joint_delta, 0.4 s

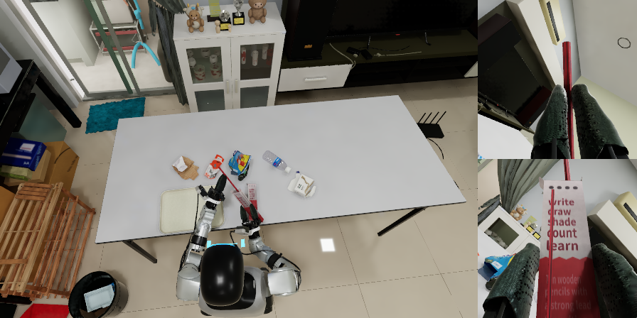R joints -10 -17 45 12 -32 -7 -55, 318 -59 151, 86 21 47, -18 -73 66, 42. L joints -32 13 -13 10 -72 -2 -24, 399 35 275, 69 -44 58, -71 -28 64, 4. Camera -101 -13 1185, 54 -2 -84, -3 -100 0

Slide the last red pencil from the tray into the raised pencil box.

R500500500500500500500458 L559453452516560431460531
